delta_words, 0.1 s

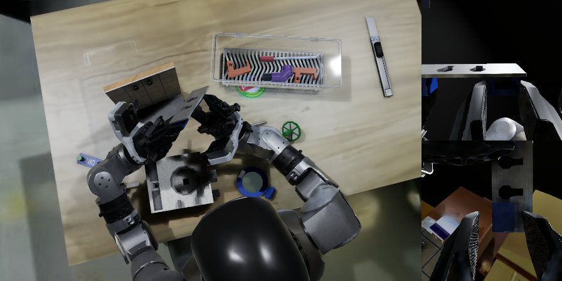R -26 714 192, -55 -79 27, 83 -54 12, 36. L -53 663 143, 69 -67 28, -32 -63 -70, 24. Camera 931, 0 99 17, 100 0 0

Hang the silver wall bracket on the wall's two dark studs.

R right 1 away 1 tipaway 0 close 36 L right 0 close 24
